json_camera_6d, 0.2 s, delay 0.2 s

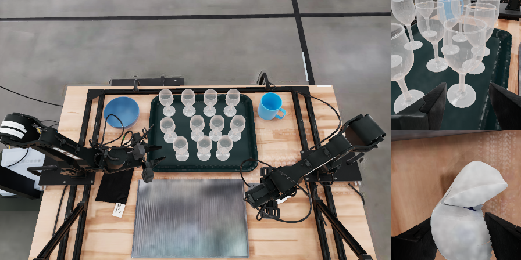R 262 248 999, 1 42 91, 9 -90 42, 38. L -128 86 993, 87 -18 45, 38 84 -39, 39. Camera 1047, -1 -42 -91
{"right": {"position": [0.262, 0.248, 0.999], "rotation": [-0.996, -0.079, 0.052, 0.093, -0.903, 0.420], "gripper": 0.038}, "left": {"position": [-0.128, 0.086, 0.993], "rotation": [0.307, -0.513, -0.802, 0.376, 0.839, -0.393], "gripper": 0.039}}

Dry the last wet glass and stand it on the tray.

{"right": {"position": [0.264, 0.251, 1.007], "rotation": [-0.996, -0.075, 0.053, 0.090, -0.904, 0.418], "gripper": 0.035}, "left": {"position": [-0.128, 0.086, 0.993], "rotation": [0.307, -0.513, -0.802, 0.376, 0.839, -0.393], "gripper": 0.040}}
